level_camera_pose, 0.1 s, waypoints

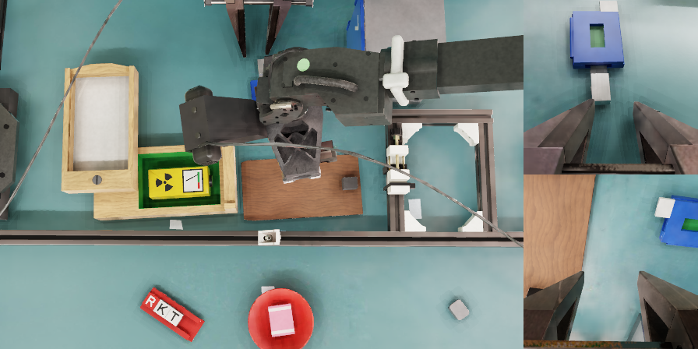R 34 735 188, 5 100 -1, -16 1 99, 40. L -14 779 328, -2 57 -82, -100 -7 -2, 27. Camera 804, -1 98 18, 100 1 0
R509684297505600499484501599040 L496695332498557418400493498027

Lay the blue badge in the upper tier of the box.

R517684288512599500479503598040 L498689332498574432400493495029
